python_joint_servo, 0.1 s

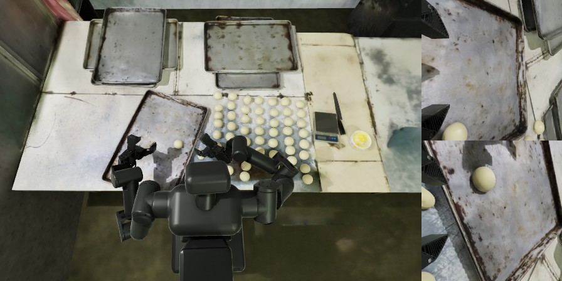R joints -31 -37 50 -132 -81 62 -44, 358 37 71, 45 52 -73, 75 -66 -1, 72. L joints 23 18 28 -148 -5 70 -52, 369 341 101, 72 -26 -65, -35 -94 0, 93. Camera -33 -8 1274, 33 -1 -95, 0 -100 1
right.servo_j([-0.541, -0.654, 0.877, -2.301, -1.422, 1.084, -0.762])
right.gripper.move(0.072)
left.servo_j([0.399, 0.323, 0.493, -2.584, -0.086, 1.214, -0.902])
left.gripper.move(0.093)

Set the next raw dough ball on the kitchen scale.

right.servo_j([-0.448, -0.876, 0.790, -2.405, -1.335, 1.022, -0.563])
left.servo_j([0.381, 0.304, 0.259, -2.686, -0.152, 1.364, -0.750])
left.gripper.move(0.088)
